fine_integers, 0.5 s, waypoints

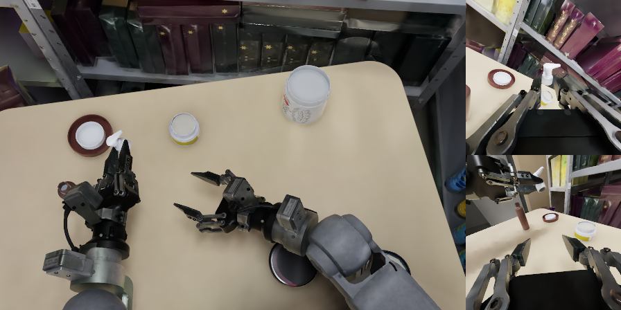R 343 200 87, 28 91 -31, 95 -30 -4, 67. L 377 315 173, 98 15 -16, 21 -80 56, 23. Camera 97 78 928, 36 5 -93, 14 -99 0
34299,20050,8669,-17070,-12035,-11924,6664,37698,31530,17316,20362,8131,18178,2284

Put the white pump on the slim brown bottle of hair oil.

31431,33720,7423,-14787,-13290,-11383,6558,32062,38297,16548,23819,5839,20599,876
